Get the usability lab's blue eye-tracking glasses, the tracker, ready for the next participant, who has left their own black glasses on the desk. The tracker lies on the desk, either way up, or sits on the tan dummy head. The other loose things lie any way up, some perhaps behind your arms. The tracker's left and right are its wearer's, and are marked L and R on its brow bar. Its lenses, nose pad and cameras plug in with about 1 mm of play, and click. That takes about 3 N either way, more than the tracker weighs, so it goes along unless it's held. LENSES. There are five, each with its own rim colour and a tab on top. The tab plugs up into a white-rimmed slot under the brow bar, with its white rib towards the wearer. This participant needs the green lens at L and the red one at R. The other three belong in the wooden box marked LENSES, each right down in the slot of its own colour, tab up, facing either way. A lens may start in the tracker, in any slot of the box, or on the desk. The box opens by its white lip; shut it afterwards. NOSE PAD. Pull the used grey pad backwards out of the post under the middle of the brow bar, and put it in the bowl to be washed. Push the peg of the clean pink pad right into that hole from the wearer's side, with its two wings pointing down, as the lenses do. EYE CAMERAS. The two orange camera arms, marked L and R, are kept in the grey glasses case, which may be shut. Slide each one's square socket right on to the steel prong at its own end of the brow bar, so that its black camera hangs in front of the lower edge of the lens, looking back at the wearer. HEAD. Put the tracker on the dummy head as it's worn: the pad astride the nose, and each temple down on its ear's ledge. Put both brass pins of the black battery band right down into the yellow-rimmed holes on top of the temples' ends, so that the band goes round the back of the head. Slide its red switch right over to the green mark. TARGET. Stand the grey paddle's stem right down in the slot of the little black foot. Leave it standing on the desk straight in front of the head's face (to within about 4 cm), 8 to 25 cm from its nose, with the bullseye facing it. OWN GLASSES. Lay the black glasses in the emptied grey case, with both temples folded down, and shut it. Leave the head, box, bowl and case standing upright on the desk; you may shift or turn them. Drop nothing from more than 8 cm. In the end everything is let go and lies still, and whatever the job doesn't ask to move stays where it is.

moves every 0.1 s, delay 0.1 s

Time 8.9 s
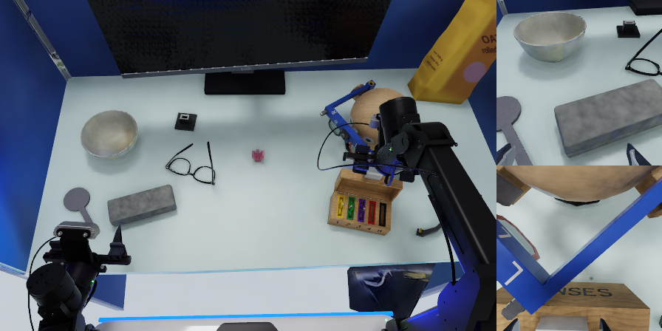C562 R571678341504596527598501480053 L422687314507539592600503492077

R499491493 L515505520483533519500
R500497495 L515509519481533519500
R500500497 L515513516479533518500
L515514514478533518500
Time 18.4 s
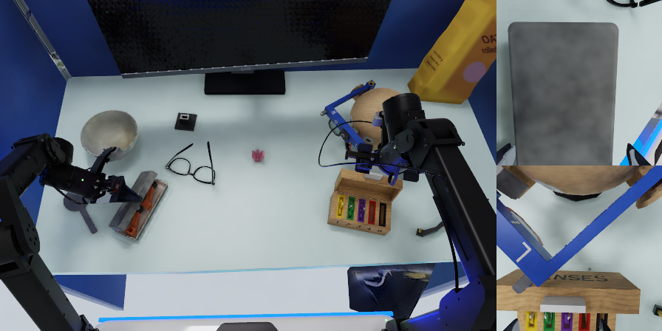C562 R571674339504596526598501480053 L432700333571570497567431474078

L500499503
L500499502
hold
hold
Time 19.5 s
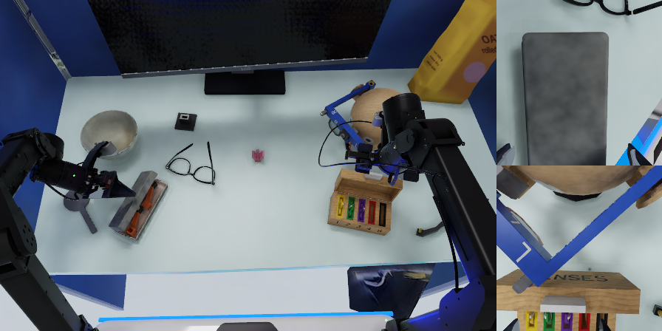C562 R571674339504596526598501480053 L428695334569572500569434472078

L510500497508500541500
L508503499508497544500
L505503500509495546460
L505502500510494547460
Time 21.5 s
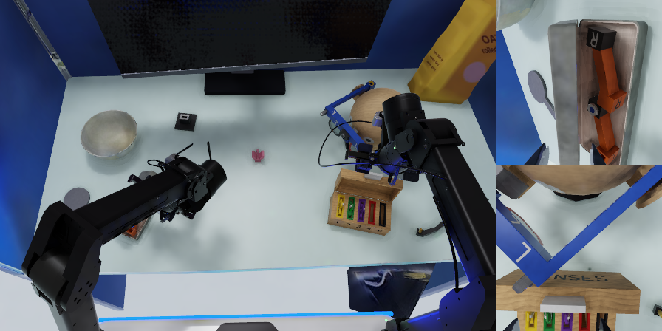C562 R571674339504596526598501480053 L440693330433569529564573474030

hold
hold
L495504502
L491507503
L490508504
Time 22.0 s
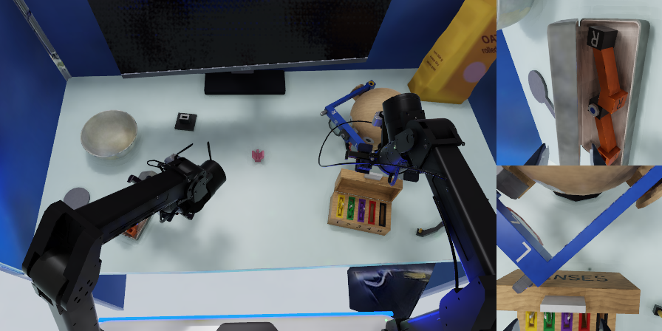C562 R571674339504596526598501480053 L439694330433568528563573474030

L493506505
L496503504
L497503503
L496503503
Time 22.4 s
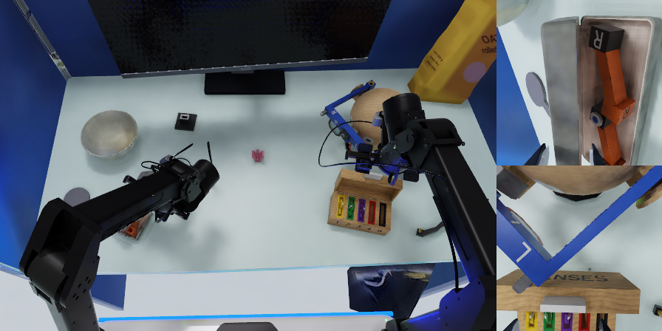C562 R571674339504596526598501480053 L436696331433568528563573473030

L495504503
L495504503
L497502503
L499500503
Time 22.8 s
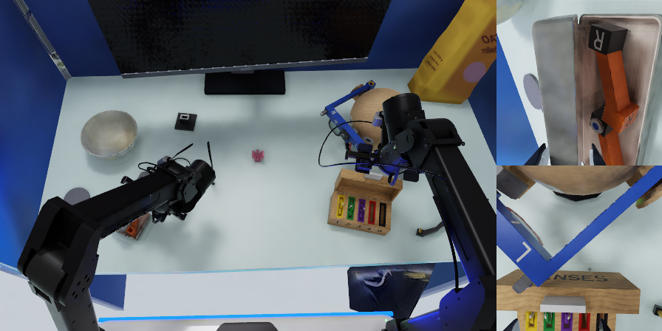C562 R571674339504596526598501480053 L434698331433568528563573473030

L500499502
hold
hold
L500499501501500499495
L500499501501500500495
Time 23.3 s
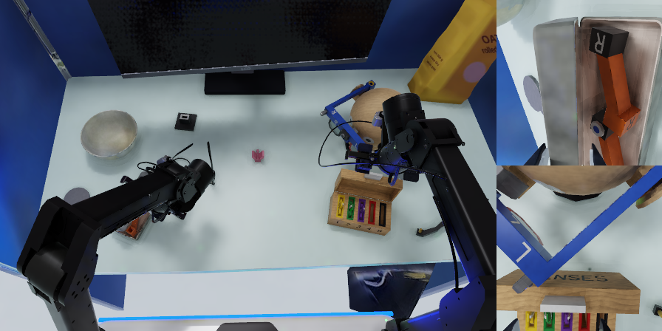C562 R571674339504596526598501480053 L434698332433569528563573473029

L500500500500500500490
L501500500500500500490
L501500500500500500490
L500500500500500500491
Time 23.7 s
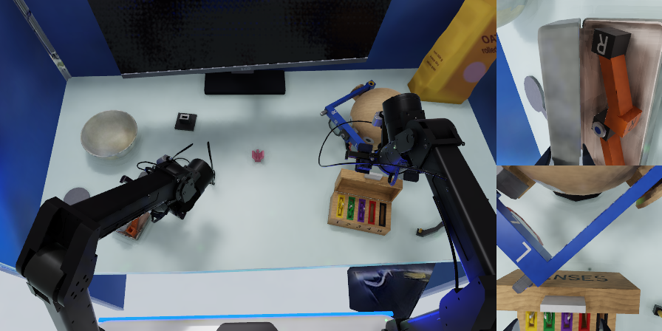C562 R571674339504596526598501480053 L434698332433568529563573474018

L500500500500500500495
L500500500500500500495
L500500500500500500495
L500500500500500500505
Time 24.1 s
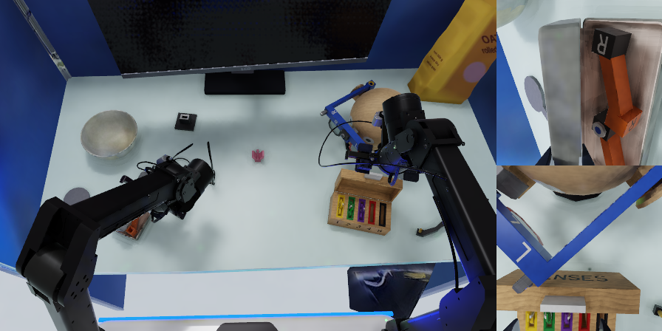C562 R571674339504596526598501480053 L434698332433568529563573474017

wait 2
L499498501498500495500
L497496501496500490500
L496495502495500487500
L496495503495501487500
L497496503495501487500
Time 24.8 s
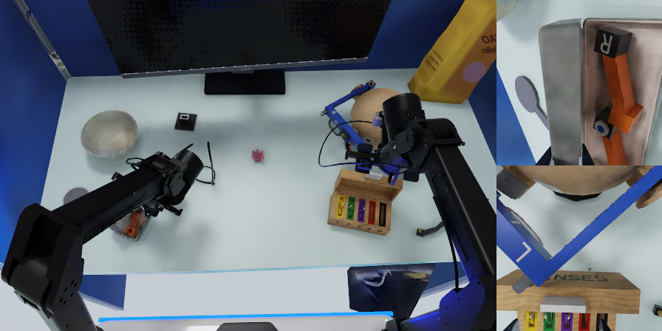C562 R571674339504596526598501480053 L433697332441577525571564471017

L497496503494501487500
L497497504494501487500
L496497503495502486500
L496497503495502486500
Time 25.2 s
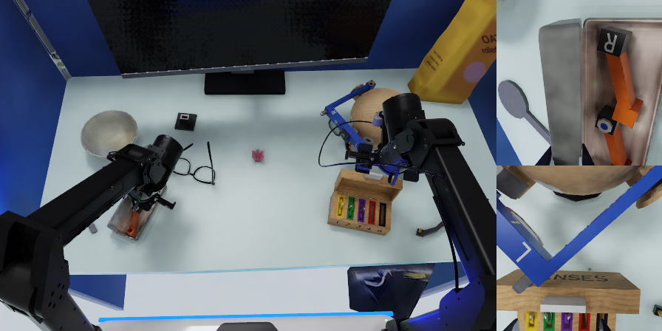C562 R571674339504596526598501480053 L431696333454587518581549468017

L497497504495502486500
L498498503495501486500
L498498503495501486500
L498499503495502486500
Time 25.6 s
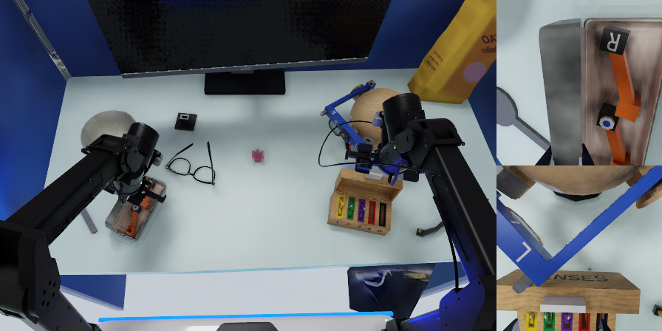C562 R571674339504596526598501480053 L428695334470595512588533465017

L498499503495502486500
L499501502494502486500
L499501502494502486500
L499502502494502486500
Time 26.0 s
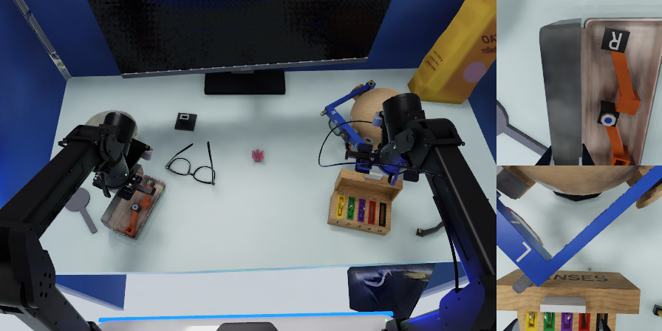C562 R571674339504596526598501480053 L426694335485599506592516464017

L499502502495502486500
L501501501497502490500
L504500500499501494500
L505500501500501497500
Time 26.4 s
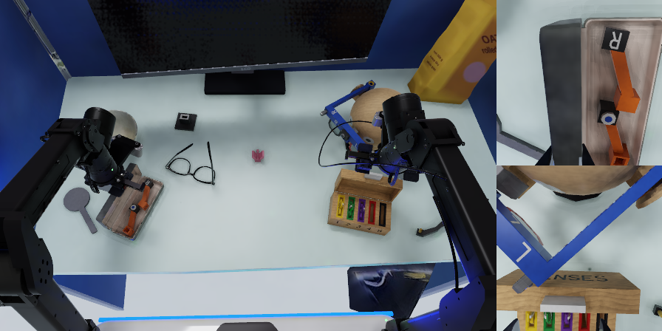C562 R571674339504596526598501480053 L424695335497600501593503463017

L506500501
L505500501
L505500501
L504500501
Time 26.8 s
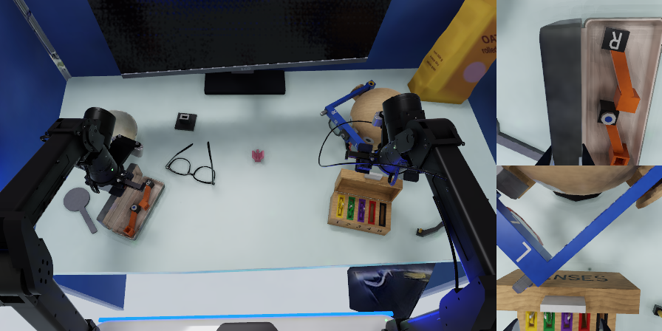C562 R571674339504596526598501480053 L424695335498600501593502463017

L503500501
hold
hold
hold
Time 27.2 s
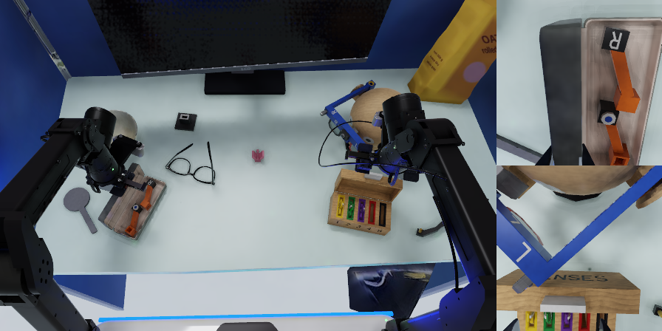C562 R571674339504596526598501480053 L425695335499600501593501463017

hold
L500500501500500500515
L500500501500500500515
L499500500500500500510
hold
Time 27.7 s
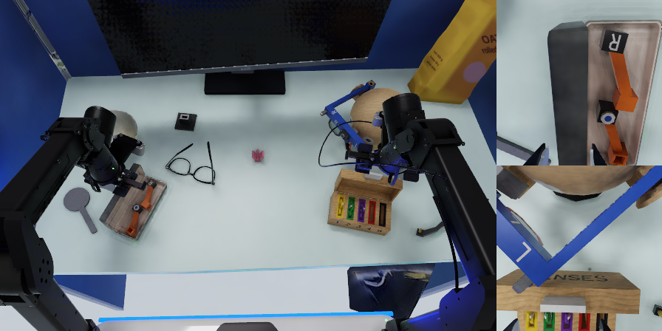C562 R571674339504596526598501480053 L425695336499600501593501463031

hold
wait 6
R497495506503491501475 L500491499
R494490512507482502475 L500482499
R490486523512470503486 L500477499
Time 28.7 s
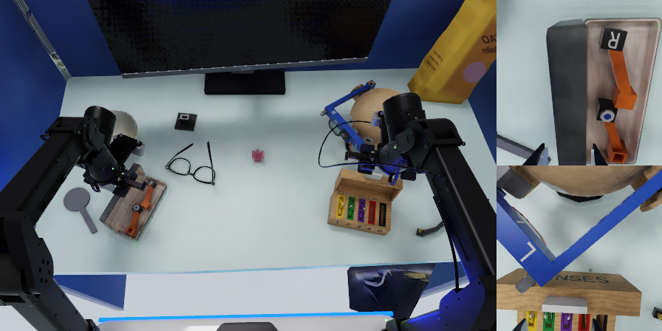C562 R570674340502596528599502486037 L425693336499600500593501462031

R488486530515463503500 L500478499
R490492530514461501500 L500486499
R493499528513461499500 L500493499
R494502521510469498500 L500497499
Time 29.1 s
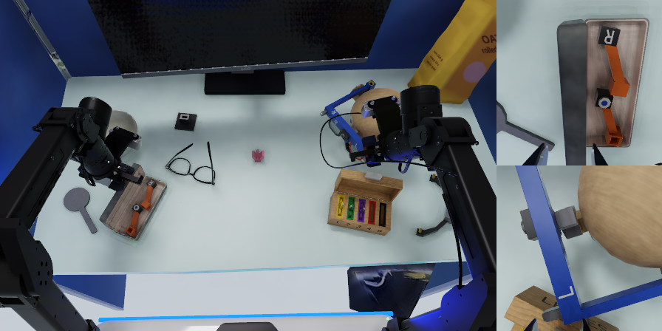C562 R568671349485591539596504528029 L425688336499600501593501462031

R494499515508476499500 L500497500
R495497509505486500500 L500497500
R497498505503493501500 L500498500
R498499503502497501500
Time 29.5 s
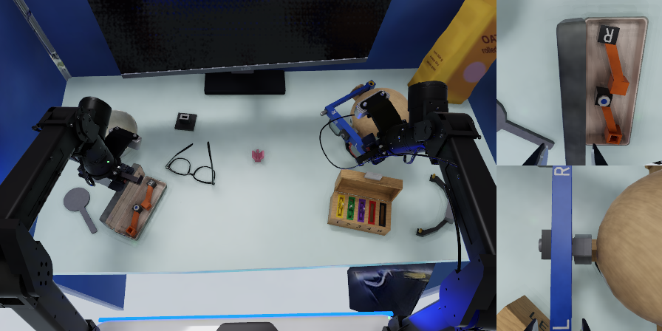C562 R567671353476588541586499551029 L425687336499600500593501462031

R498499503
R498499502
R498500501
hold
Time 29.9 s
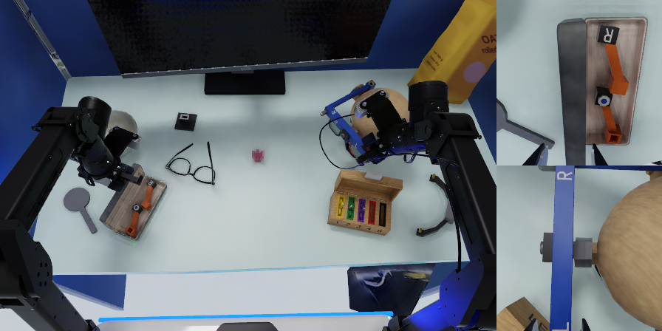C562 R566671354475587542585499553029 L425687336499600501593501462031

hold
hold
hold
R498508505
R495515509499501501500
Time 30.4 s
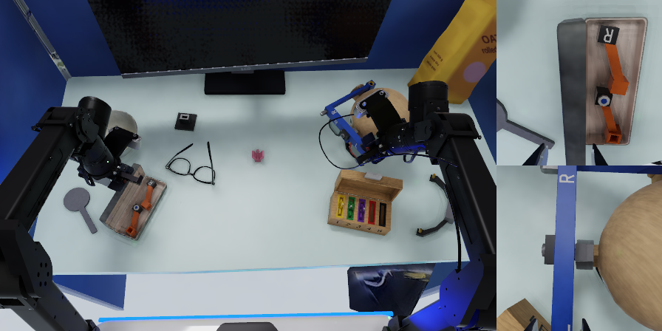C562 R566671354474587542585499553029 L425687336499600501593501462031

R494517510
R495515509
R498508506
R499503502
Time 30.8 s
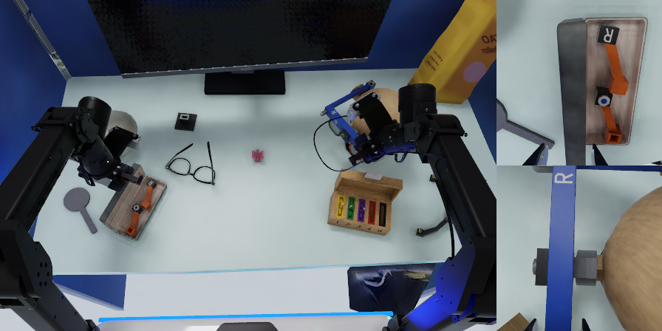C562 R564677357474587541585501553029 L425687336499600501593501462031

hold
hold
R501499500500501500471
R501499500500501500471
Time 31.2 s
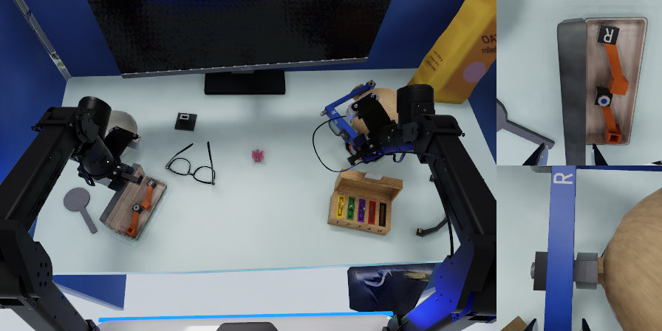C562 R564678358473587541585501553022 L425687336499600501593501462031

R501499500500500499485
R501499500500500499485
R501499500500500500485
R501485500 L509494500506508500493
R500471499 L519488501513516499492
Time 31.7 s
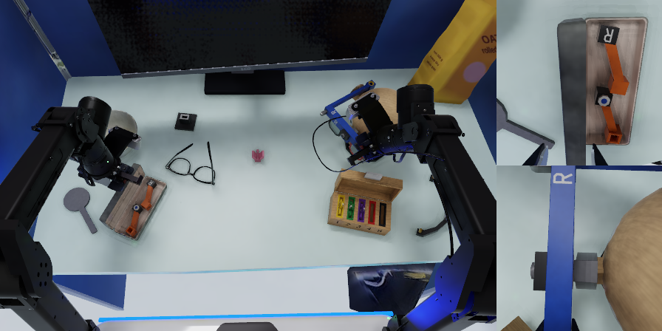C562 R564677358474587541585501553016 L425687335499600502592501462030

R499461500 L531481502521525498495
R499459500 L538478504526531498500
R492461500500504506490 L542475505528534497500
R485465499498507511490 L543475506529535497500
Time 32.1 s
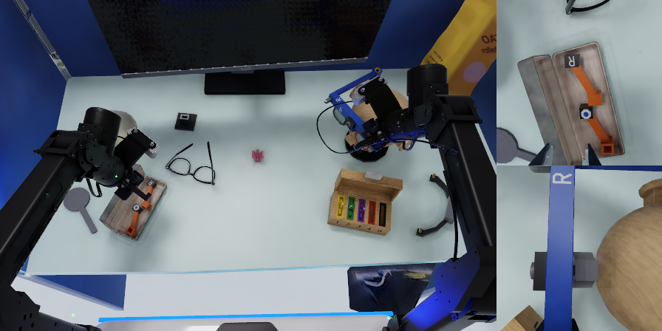C562 R564664358474587541586501552016 L436680335505596527576514437025

R466469498494513524490 L543475506529535497500
R451471499492517535490 L543473506529535498500
R444475498486517540490 L544472505530535498500
R446475498483516541490 L545472504530535497500
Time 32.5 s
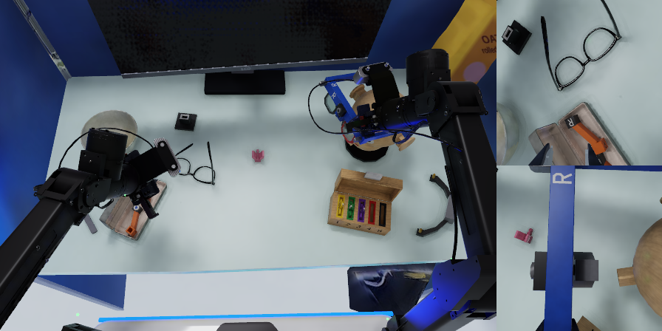C562 R552654356457582539589531534016 L451671335526581553545538419025

R451477496478516539490 L545471503530535497500
R454480495474515537490 L545470502530535497500
R459484494470514533490 L545469501531535498500
R461486492467514531490 L546469500531536498500
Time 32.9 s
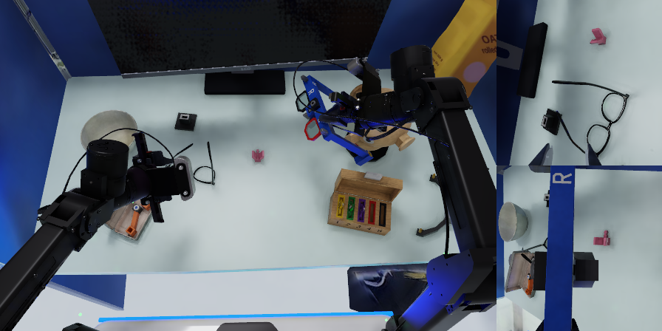C562 R536649354432567529570572498016 L466662335554559561512566426025

R465488490464514527490 L546469499531536497500
R467489490463513525490 L545471497531536497500
R470490490461513522490 L544471496531536497500
R471488490459512520490 L544469495531536497500
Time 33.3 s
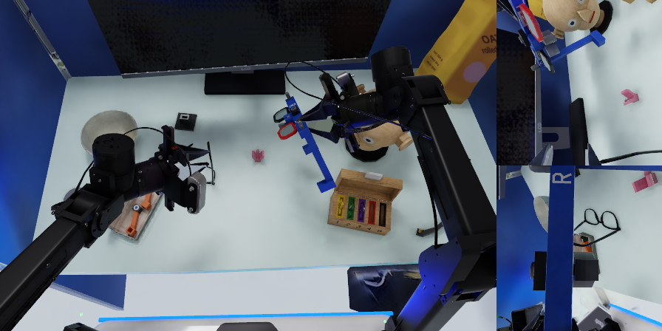C562 R524647351418556516542576450016 L482653336580536548487588455025

R472485491460511518490 L544468494532536497500
R472483490460509517490 L543470493532536497500
R477483491468507515490 L539473493530534497500
R482484492475504513490 L536476492528532497500
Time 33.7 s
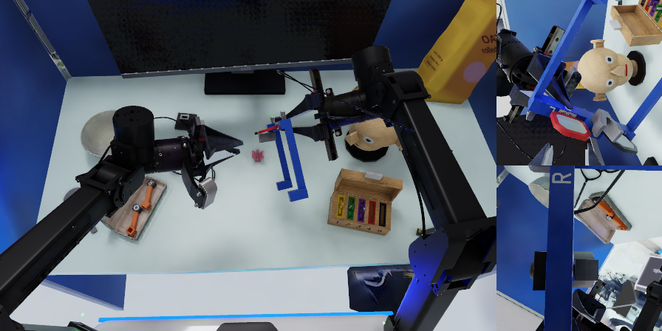C562 R515645348411546505520548414016 L498642336596520519480598498025

R490487496486502509490 L528483492521525498500
R494490497494499506490 L521489492516520499500
R496491498499498505490 L510495495509512499500
R496492497500498505490 L504500496503506500500
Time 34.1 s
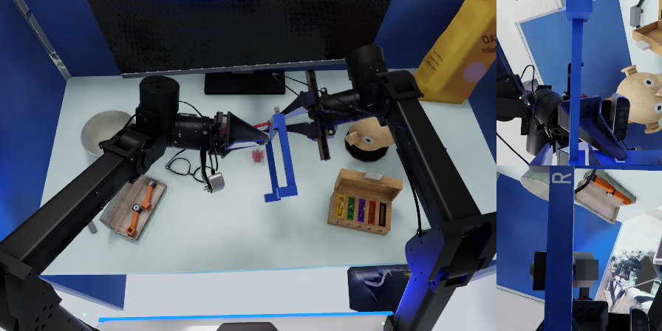C562 R512643348409542503513534407016 L508635335599516496485595528025

R497492496500498505490 L501501497
R497492496500498505490 L501500498
R497493497500498504490 L501500498
R499495498 L501500498
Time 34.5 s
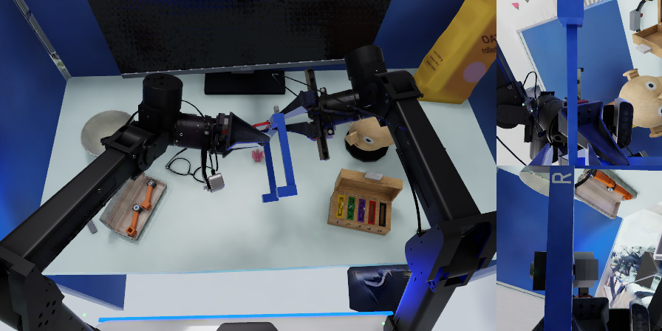C562 R511643347408539501513533407016 L508635334598517494486594530025

R499497498
R500498499
hold
hold
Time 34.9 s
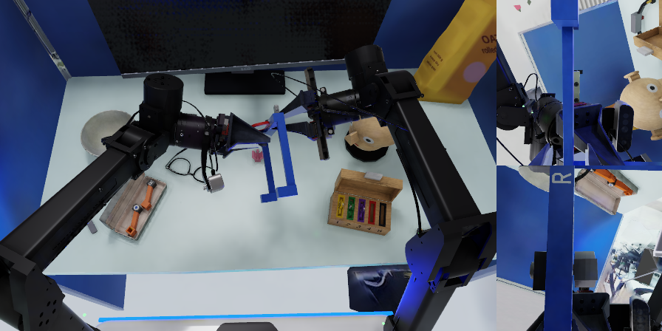C562 R511642347408538501513533407016 L509635334598517492486594530025

hold
L506500499
L511500499
L513500499500500500500
L510500501
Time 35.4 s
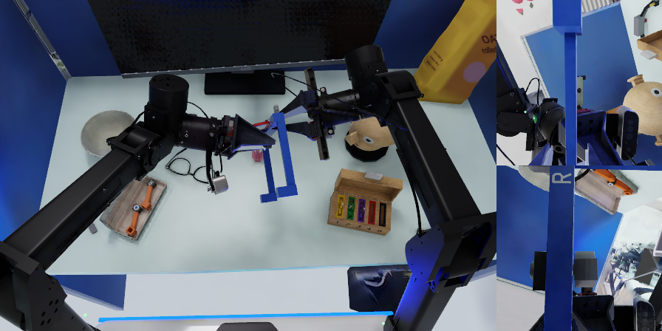C562 R511642347407538501513533407016 L511635333598516491487594531025

L505500502
L505501503
L506502503
L508502502
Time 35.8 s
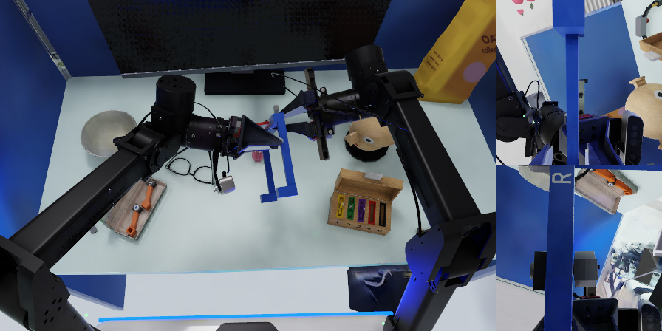C562 R511642347407538501513533407016 L514635333598516490488594531025

L508501502
L505501502
L502501503
L500500503
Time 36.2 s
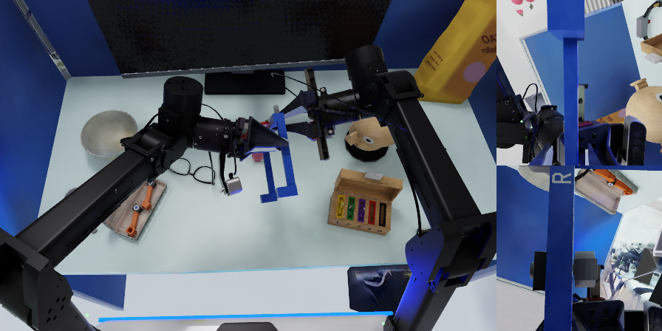C562 R511642347407538501513533407016 L516636332598516490488594531025

L500501503
L500500503
L500500503500499500476
L500500502500499500476
L500501501500499500489
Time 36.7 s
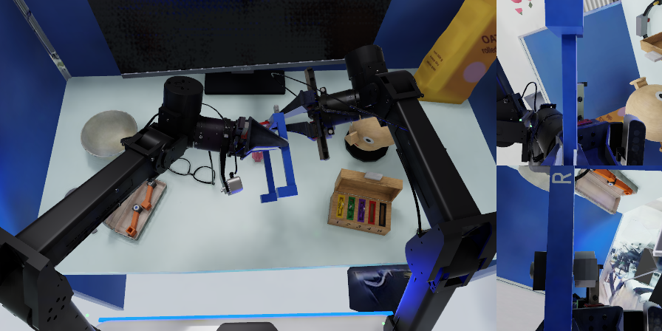C562 R511642347407538501513533407016 L517636333598516491487594531010

L500500501500500500493
L500500501500500500493
L499500500500500500493
L500500500
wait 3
R500500500500500499514
R499500500500500499513
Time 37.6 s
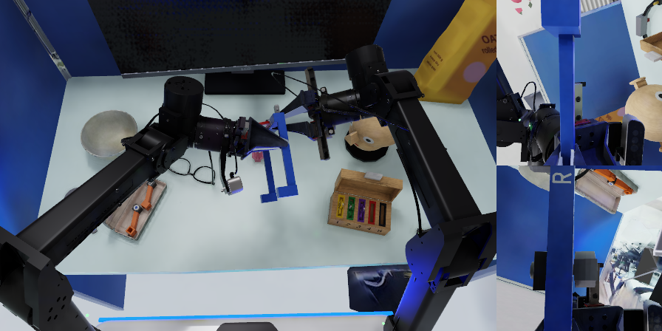C562 R511641347407538501513534407017 L517636333598516491487594530008

R500501500500500499510
R501506501 L499497499
R502506502 L500497499
R502505502 L500497498
R515498501 L500497498
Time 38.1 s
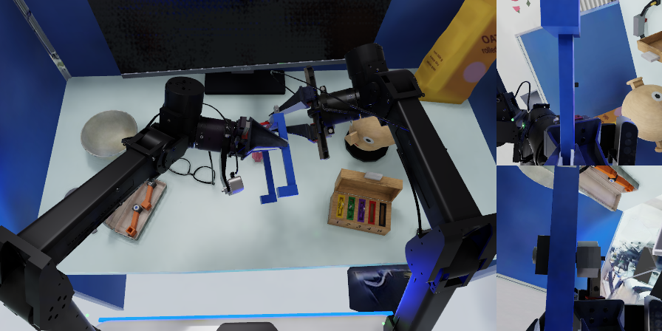C562 R511640347407537500514534407027 L517637333598517492486595529008

R528492501 L500497498
R534488500 L500497499
R530488497 L500498499
R516493495 L499506502496495502493
